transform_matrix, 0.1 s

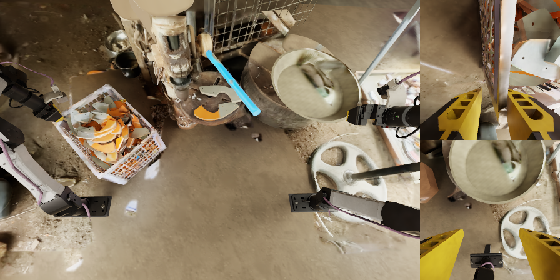R 275 -547 449, 47 0 -88, -3 -100 -1, 91. L 385 648 221, -8 -24 -97, -70 -68 23, 33. Camera 8 13 927, 35 -6 -93, -2 -100 6
right matrix: 0.881 -0.027 0.471 0.275 -0.029 -1.000 -0.002 -0.547 0.471 -0.012 -0.882 0.449; gripper: 0.091
left matrix: 0.710 -0.700 -0.079 0.385 -0.694 -0.677 -0.244 0.648 0.117 0.228 -0.967 0.221; gripper: 0.033

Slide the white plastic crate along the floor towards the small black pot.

right matrix: 0.870 -0.167 0.464 0.289 -0.208 -0.977 0.039 -0.566 0.447 -0.131 -0.885 0.426; gripper: 0.078
left matrix: 0.712 -0.701 0.023 0.380 -0.694 -0.709 -0.130 0.648 0.107 0.076 -0.991 0.262; gripper: 0.034
